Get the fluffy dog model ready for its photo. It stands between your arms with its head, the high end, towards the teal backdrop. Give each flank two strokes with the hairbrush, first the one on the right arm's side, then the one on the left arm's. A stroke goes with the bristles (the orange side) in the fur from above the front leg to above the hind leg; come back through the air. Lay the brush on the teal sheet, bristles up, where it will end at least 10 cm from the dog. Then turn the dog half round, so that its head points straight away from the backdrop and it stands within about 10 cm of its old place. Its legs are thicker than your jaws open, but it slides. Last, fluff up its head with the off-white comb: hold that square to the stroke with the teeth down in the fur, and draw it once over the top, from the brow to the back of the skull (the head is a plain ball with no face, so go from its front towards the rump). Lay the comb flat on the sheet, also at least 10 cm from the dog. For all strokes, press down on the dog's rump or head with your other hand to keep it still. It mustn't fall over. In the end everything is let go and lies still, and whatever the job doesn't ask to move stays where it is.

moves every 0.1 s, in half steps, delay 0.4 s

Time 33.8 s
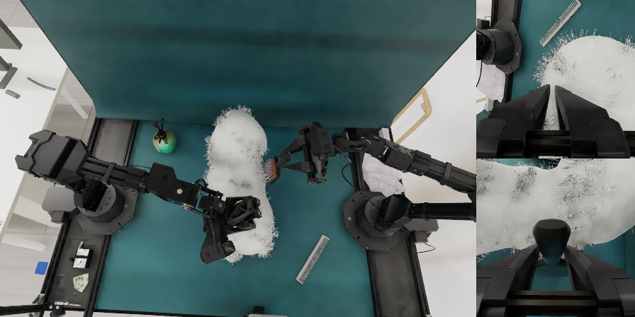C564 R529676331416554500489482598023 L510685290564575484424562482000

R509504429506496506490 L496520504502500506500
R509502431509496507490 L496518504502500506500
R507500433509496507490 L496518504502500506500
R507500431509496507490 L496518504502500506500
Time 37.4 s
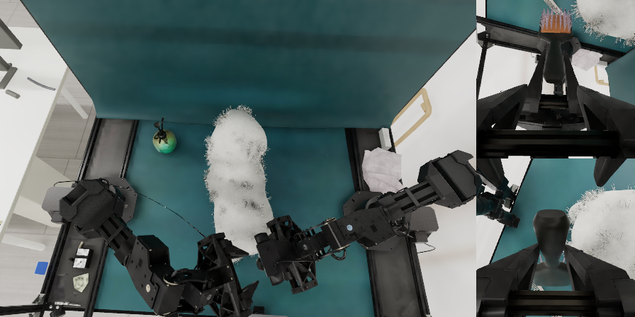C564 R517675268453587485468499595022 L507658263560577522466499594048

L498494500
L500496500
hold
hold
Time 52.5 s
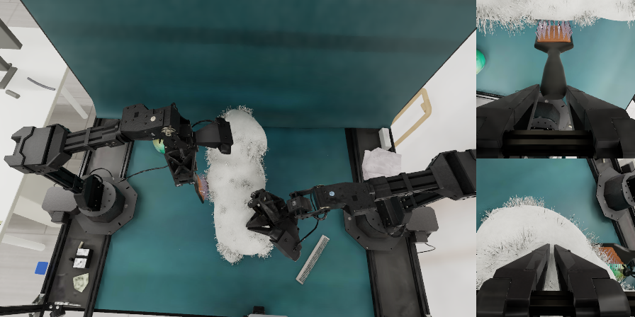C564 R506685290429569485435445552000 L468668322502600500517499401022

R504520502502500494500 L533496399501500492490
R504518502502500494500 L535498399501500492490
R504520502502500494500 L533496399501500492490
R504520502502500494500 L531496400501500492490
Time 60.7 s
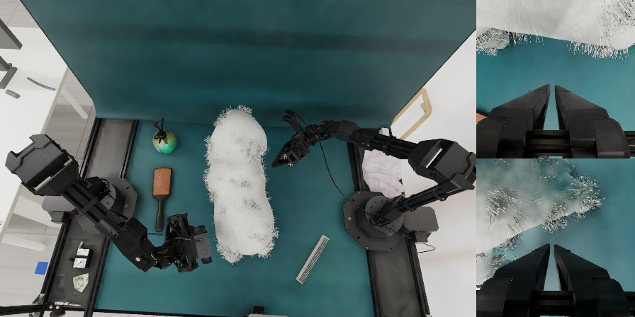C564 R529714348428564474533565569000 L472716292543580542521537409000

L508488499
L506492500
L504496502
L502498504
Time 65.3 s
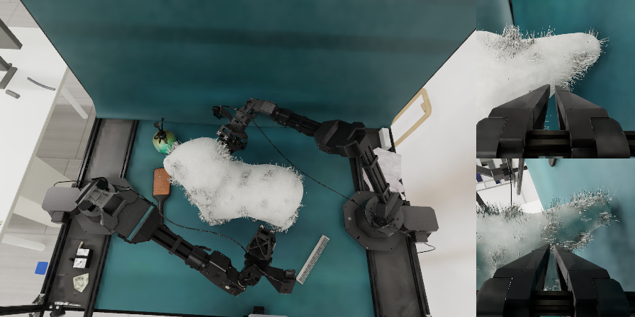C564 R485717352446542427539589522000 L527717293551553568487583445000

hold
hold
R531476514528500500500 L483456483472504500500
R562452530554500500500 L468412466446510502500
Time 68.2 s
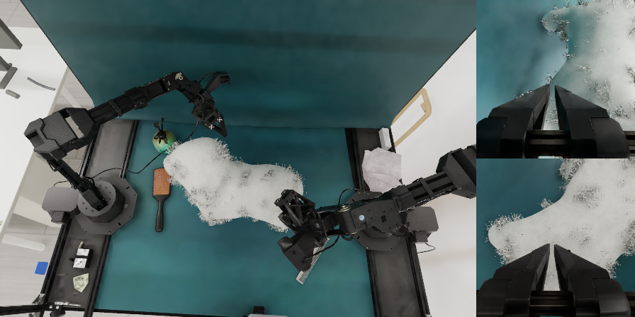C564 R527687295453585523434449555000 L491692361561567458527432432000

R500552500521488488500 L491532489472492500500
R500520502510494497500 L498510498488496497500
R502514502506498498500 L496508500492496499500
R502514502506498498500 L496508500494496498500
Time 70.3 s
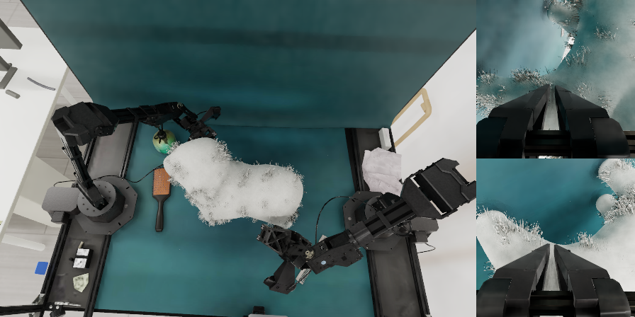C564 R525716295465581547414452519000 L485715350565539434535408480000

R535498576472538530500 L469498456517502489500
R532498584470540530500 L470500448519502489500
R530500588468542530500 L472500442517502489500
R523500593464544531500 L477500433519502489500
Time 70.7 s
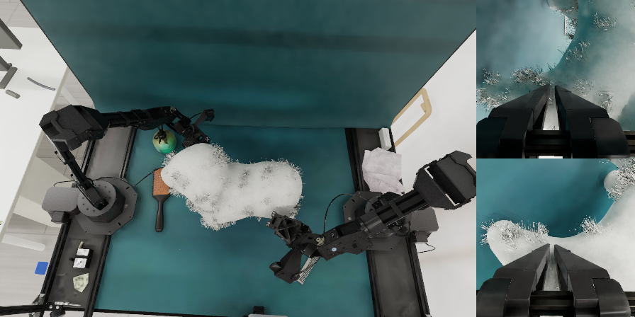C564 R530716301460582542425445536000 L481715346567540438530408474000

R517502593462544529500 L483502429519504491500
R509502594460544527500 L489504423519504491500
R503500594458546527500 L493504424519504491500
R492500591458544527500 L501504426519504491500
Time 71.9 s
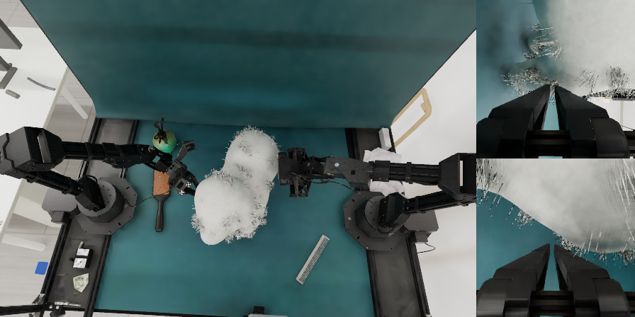C564 R534719341449583521501476597000 L475717319576545454514419443000

R481488517492508507500 L507500489
R515488509 L480498495
R543488507 L452500497
R568500471505484492514 L438500500
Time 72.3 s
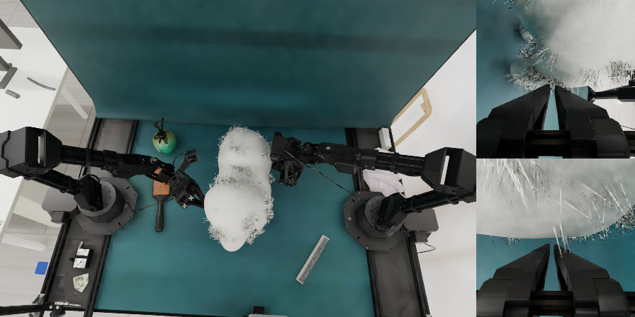C564 R529720349447583515519494598000 L478718312577547457511423437000

R582512436509468481509 L436500509500504502500
R579522404510452473511 L458504505
R576528390510446471505 L482504501
R570530387508442471512 L494506496
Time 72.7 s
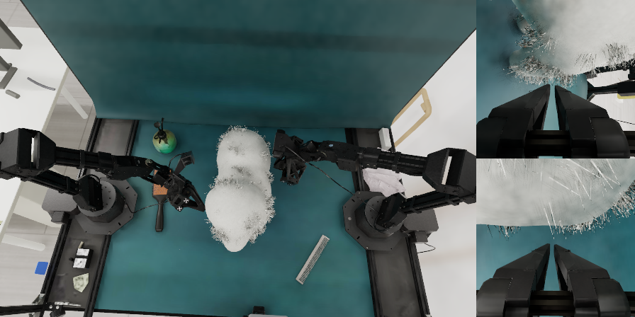C564 R533720349447584514519496598002 L474717311578546457510424436000

R568532385508442471509 L498504496
R568532385506440473513 L498504496
R566532385506438473509 L498504498
R570534389504438474514 L498504498
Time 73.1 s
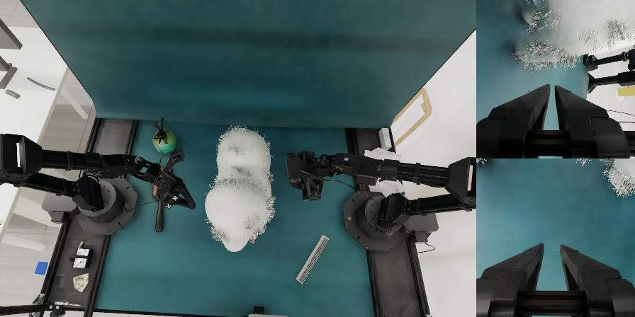C564 R547724333459591506490489599016 L467717312577546457509424436000

R574534388504438474509
R583534394502436474513
R589532397500436472509
R560522436499460482505
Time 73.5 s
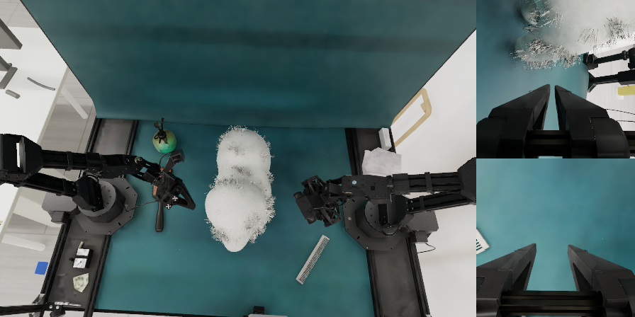C564 R559730312474597497453490588032 L467717312577546456509424436000

R530510472499482490500
R510506495
R504504500
R504504500
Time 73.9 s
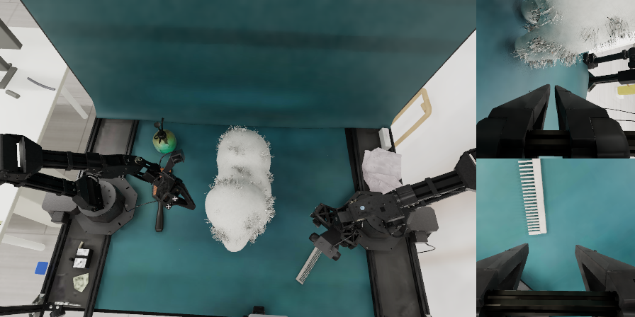C564 R573735294491599492423498564047 L467717312577547456509424436000

R504504500
R504504500
hold
hold
hold
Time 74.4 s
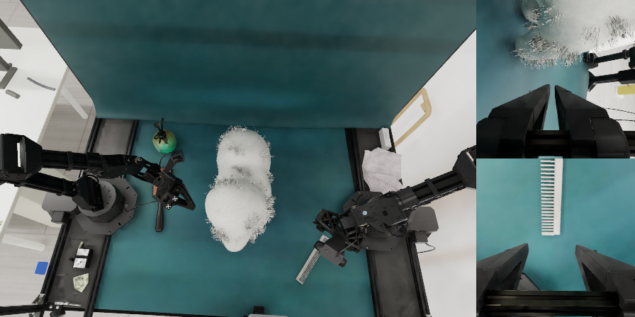C564 R575736292494599492420500560047 L467718312577547456510424436000

hold
hold
R496522496
R494546494
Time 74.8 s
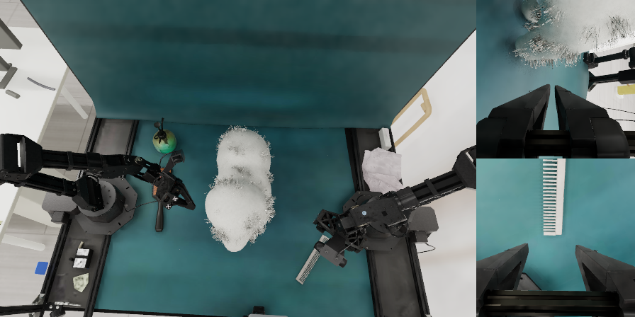C564 R576736292495600492420500560047 L467718312577547456510424436000

R493562490500500502495
R493564490498500502495
R495550490
R497536492
R500520494
R502512496
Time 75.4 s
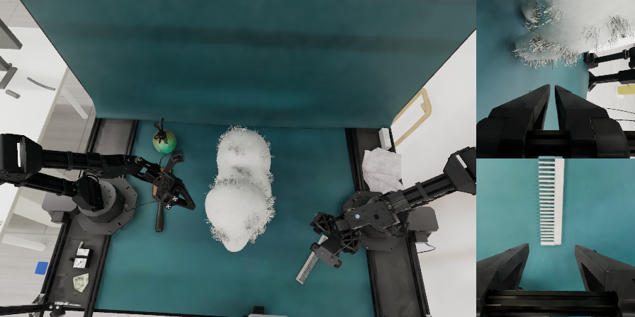C564 R575744292495600492421501561044 L467718312577547456510424436000

R502510496
R502510496
R502510496
R502510496
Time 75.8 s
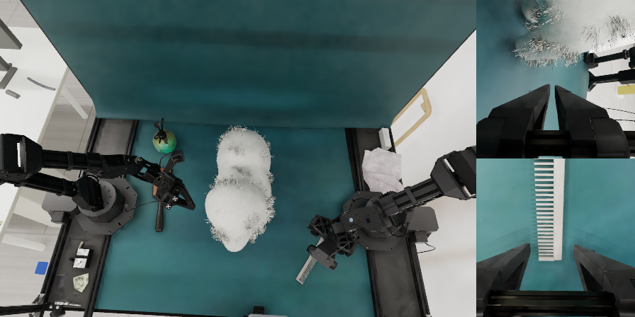C564 R574750291494599491421501561043 L467718312577547456510424436000

R502506496500498500495
R502504496500498500495
R504502496500498500490
R502500496502496500490
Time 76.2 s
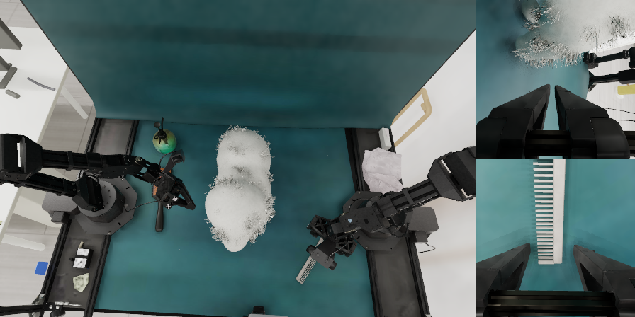C564 R574751291494599491421501561043 L467718312577547456510424436000

R504500498502496500490
R504500498500498500490
R502500498500498500490
R502500498500500500490
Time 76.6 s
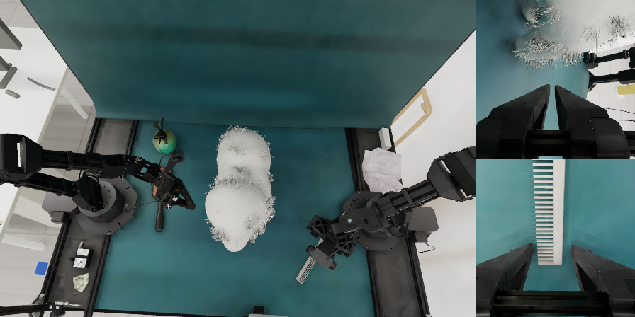C564 R574751291494599491421501561034 L467718312577547456510424436000

R502500498500500500495
R502500498500498500495
R502500500500498500495
R502500500500500500505
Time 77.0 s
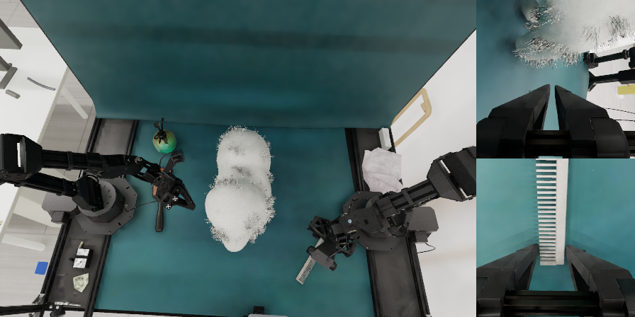C564 R574752291494599491420501561026 L467718312577547456510424436000

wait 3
R500470500500500502490 L505460508494504496514
R498438502 L509422513490508495507
R477404512501508514490 L516390523492512495505
R457384519504514524490 L518382525494514496500
R440370532505522536490 L518382525496516502506
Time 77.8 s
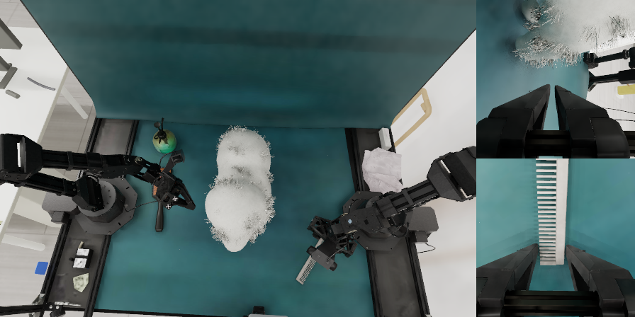C564 R575751291495600492420501560026 L467717312576547455510423437002

R437364541505526544490 L518384525499516508506
R435356545506528550490 L520384525501514514508
R439354544504526550490 L522386527503512518505
R445350546504526550490 L530390528506508524507
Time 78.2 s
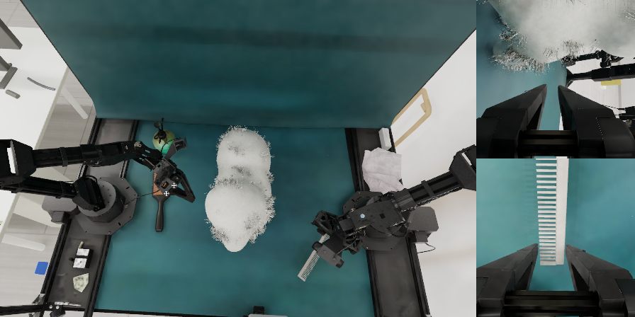C564 R573737293488599494423494563026 L469701314572544446507418443008

R449348548504528550490 L536390530508506526505
R449348550505530548490 L544392525508500524507
R448346552505532546490 L547396519510498523505
R444352560507536542490 L555400512510492521508
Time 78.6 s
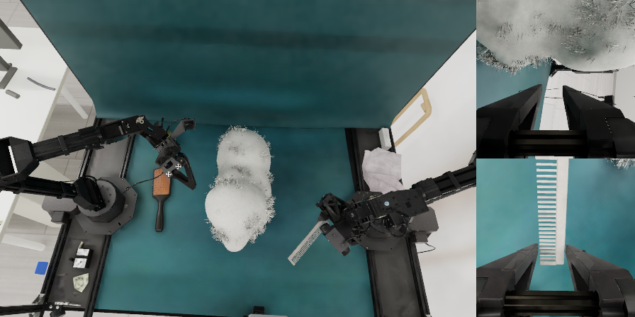C564 R564715300462592500437474573026 L472682318562551440512418444018

R440354564509538539490 L559404512509490519505
R427370573512544531490 L565408507509486515507
R415382580516546525490 L567410505509482513505
R400410589519550517490 L568414499507476510507
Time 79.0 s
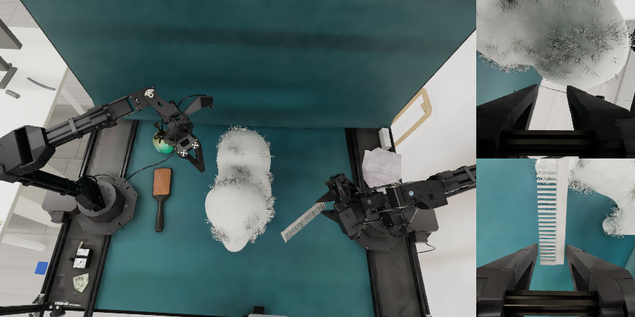C564 R556691307441580511459458581026 L479666323552563443529424442027

R393432596523552510490 L570418495506472506505
R427454567515536507490 L544442495504482500500
R464468537508518505490 L518464493504494496500
R487472517503506508490 L502476496504498494500
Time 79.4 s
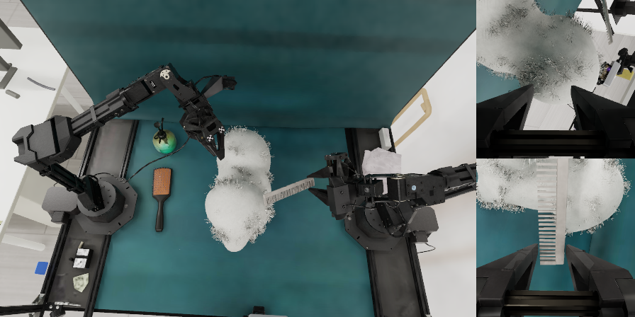C564 R544673319435568533487447584026 L491652326548572451546431444036

R493476513501504508490 L500480496502500494500
R493476511501504508490 L498480494502500494500
R495476510501504508490 L498482494502500494500
R495482508500504506490 L498484494
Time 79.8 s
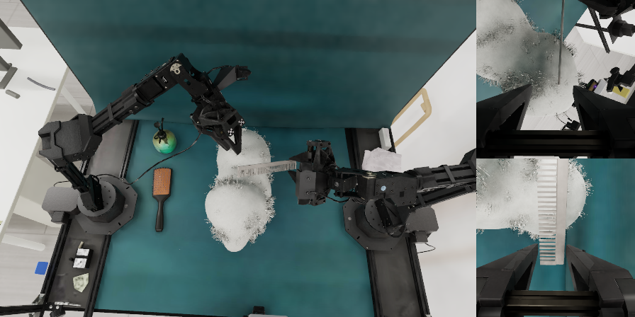C564 R533669328442565549501440580026 L498646326550575457554434447039

R496490506 L498486496
R498494502 L496488496
L496490498
L496492498
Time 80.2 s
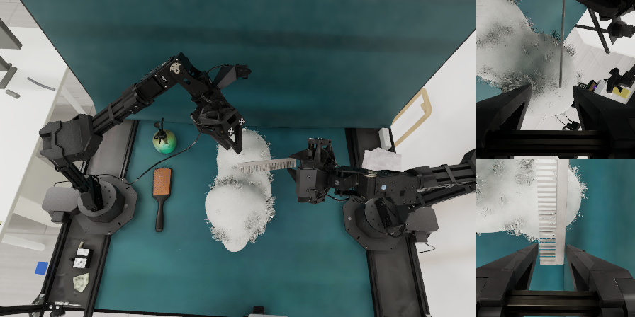C564 R533667328441563550504440580026 L498645326550575457553434447039

L498496498
hold
hold
hold
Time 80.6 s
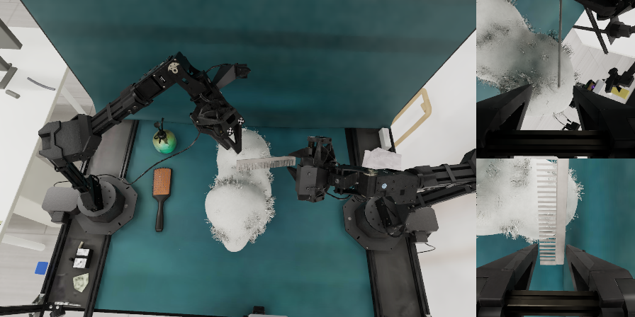C564 R532666329440563550505440580026 L498644325551575457552434447039

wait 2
L511512487500500500494
L522522476500498500494
L530538468498498502492
L532548468498498504495
L525542478
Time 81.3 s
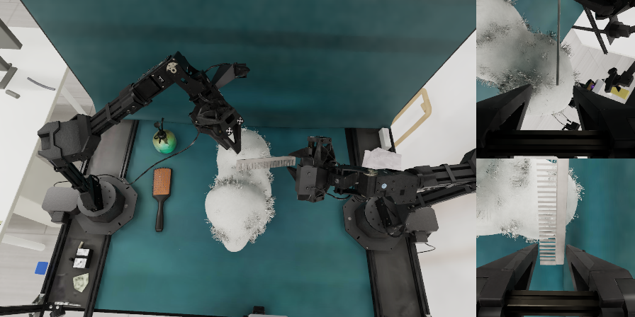C564 R532666329441563550505440580026 L498643325552574458552433447038

L519536487
L512530495
L508526497
L506520500
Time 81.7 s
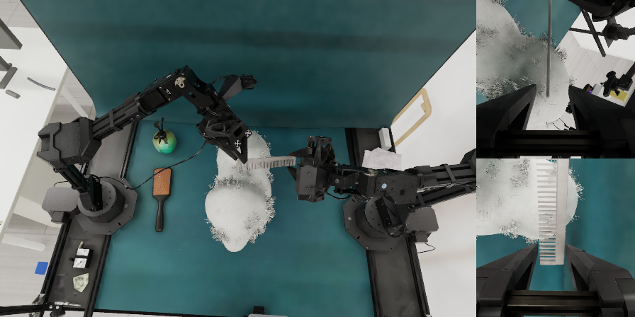C564 R532666329441563551505440580026 L503647320553574458551433447030

L504516500
L502516502500500504494
L504516502500500504494
L504514504500500504488
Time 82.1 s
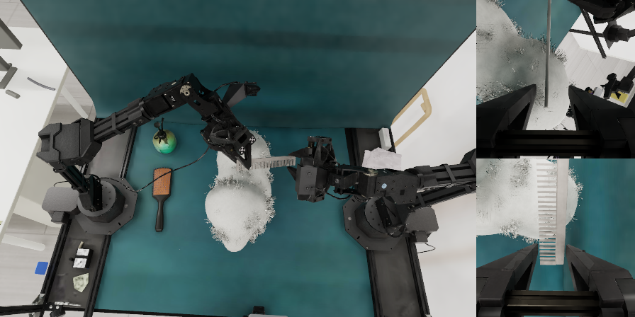C564 R532666329441563551505440580026 L504650318553574458552433447029

L502516502498500504488
L502514502498500504489
L504512500498500502492
L504510502500500502494
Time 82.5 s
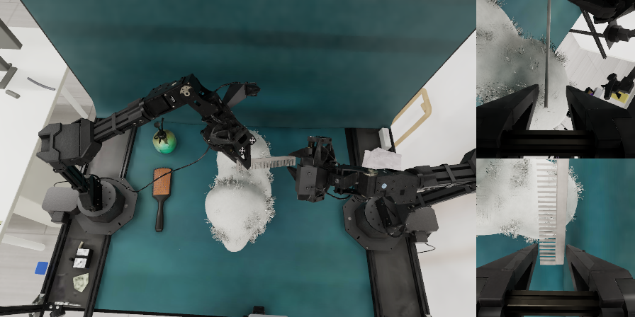C564 R532666329441563551505440580026 L504650318553574458552433447022

L504506500500500500495
L502504500
L502504502
L502504502
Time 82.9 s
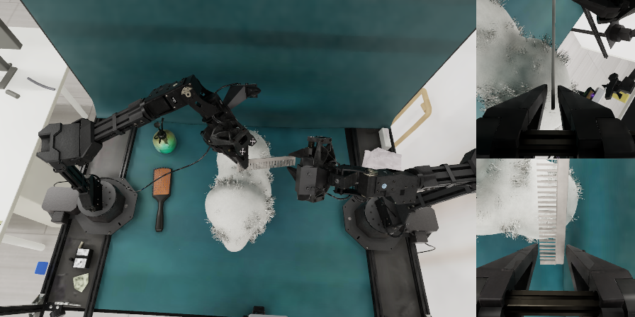C564 R532666329441563550505440580026 L504651318552574458553433447005

hold
L502502500500500500504
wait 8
R498500500500498500516 L500502500500500500490
R498500502500500500516
R500500500500500500510
R504504502 L496492500
R504504502 L496492500
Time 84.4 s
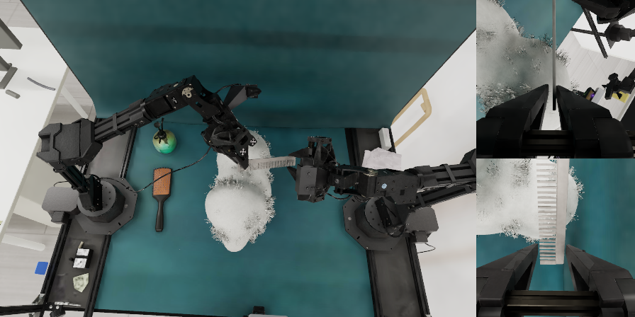C564 R532666329441563550505440580028 L505651318552574458552433447003

R502504500 L496492500
L498492500
R517486487 L498492500
R530472474 L498492500
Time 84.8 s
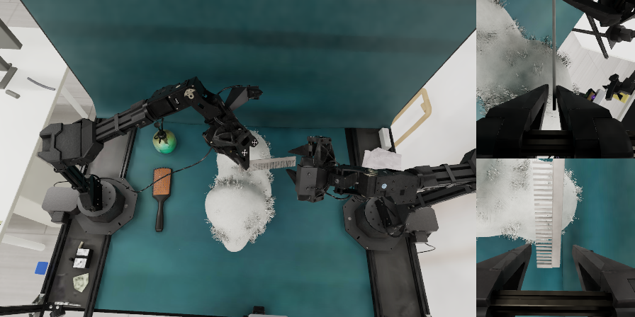C564 R532665329440562550505440580040 L505653318552574458553433448003

R556426464491492511494 L478484473519508491498
R574388465481486521494 L458480445537516485498
R535408508468496526484 L444472418547522479498
R483446547458508523487 L445474410548524477498
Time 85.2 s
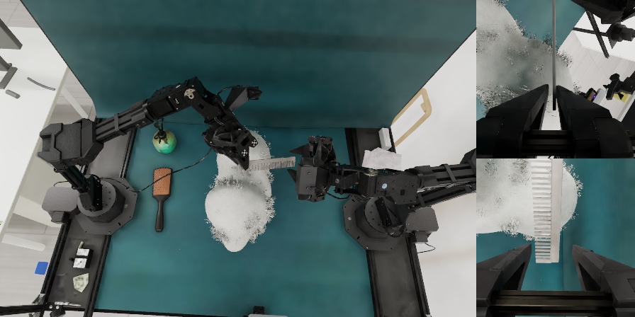C564 R534665329442563551505440580040 L505653318551575458553434447003

R434498587459520517487 L450482417548526475498
R411532601465522511493 L452488423548526475498
R405556597469518508491 L448494423548526477498
R407564597471516510494 L446500422549528479498
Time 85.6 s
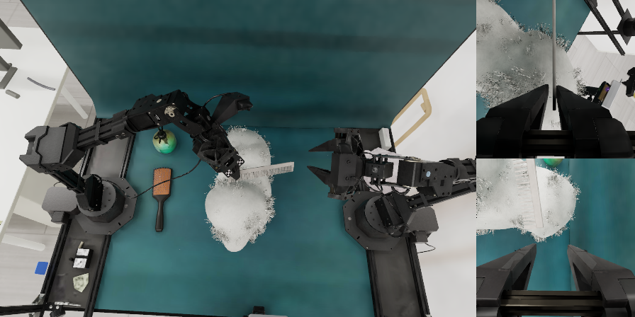C564 R541651326433563540507452587026 L499649309555577469541442430003

R406570595469516510494 L443516426549530484498
R408572593469516510500 L441530432549530486498
R396574565467508510491 L438554448552528496498
R387576542467502512493 L435572460552526502498
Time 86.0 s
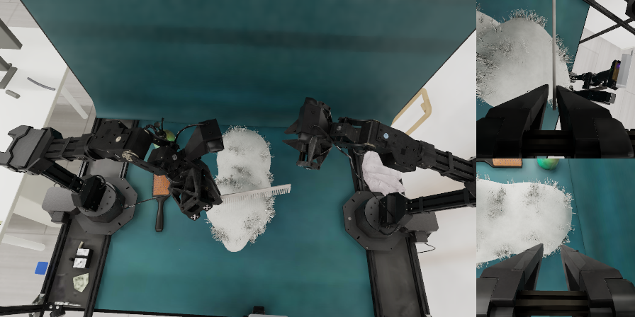C564 R527657344435568535522473594013 L489646294563575481520461410003

R423544515477498510500 L459556481536514503498
R462512501491498509500 L484530497518504503498
R488486497498498506500 L501516508508498501498
R496484498 L503512510
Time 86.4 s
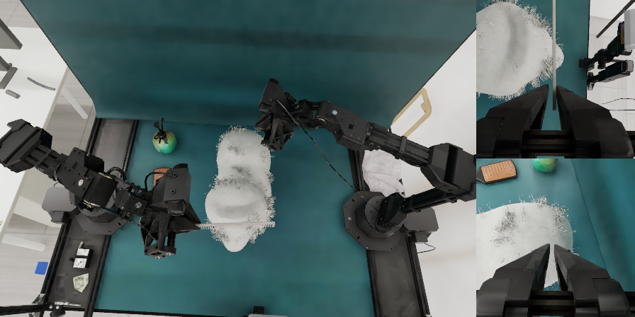C564 R510673359436572527531492595000 L478651282565575490499488401003

R498484496 L503510508
R500484498 L504510506
R500486498 L502508504
R502486498 L502506504
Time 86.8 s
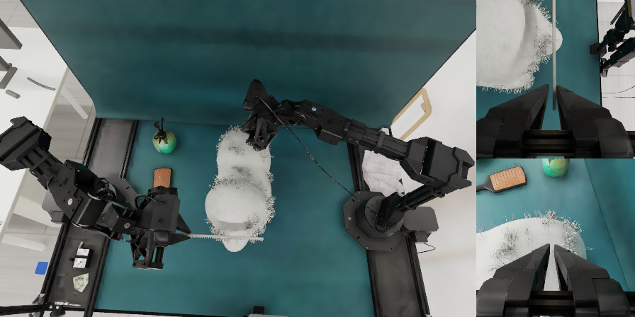C564 R503678360434572521531500595000 L474655279564576495494498400003

R502490500 L502504502
R502490500
R502490498
R502492498
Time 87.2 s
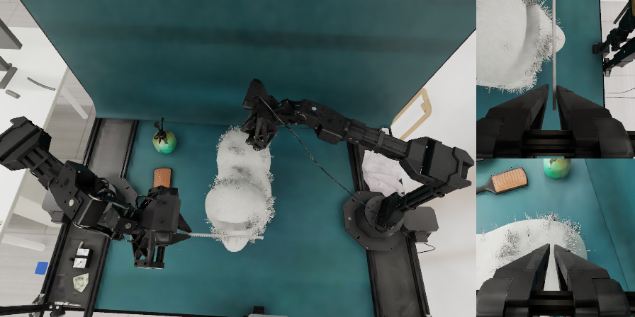C564 R502677360434572521530500595000 L474656280564577496494500400003

R502494498
hold
hold
hold
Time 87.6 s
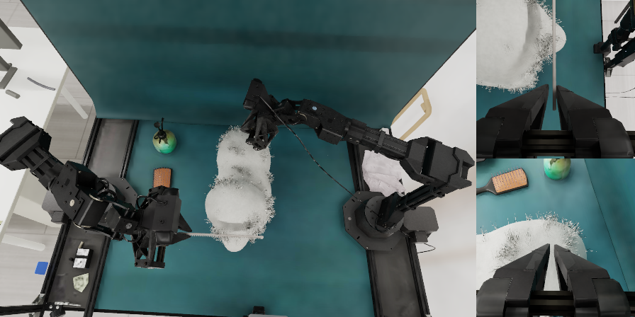C564 R502677360433572521530500595000 L474656280564577497494500400003

R500524500
R500546502
R502554500
R504550500
R504544500 L498518504498502504498
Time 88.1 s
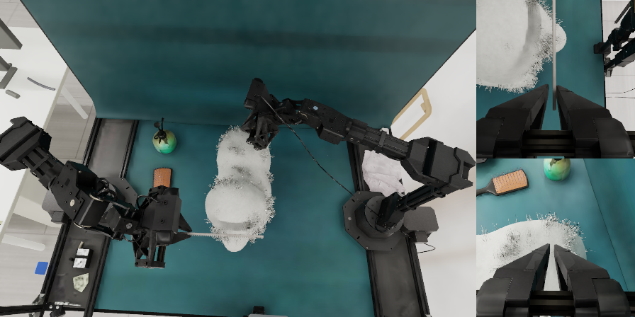C564 R502676360433571521530500595000 L474656280564577497495500400003

R504542500 L499538510499506508498
R504536500 L497544512501506508498
R504526500 L495536512500504506498
R504524500 L493508519
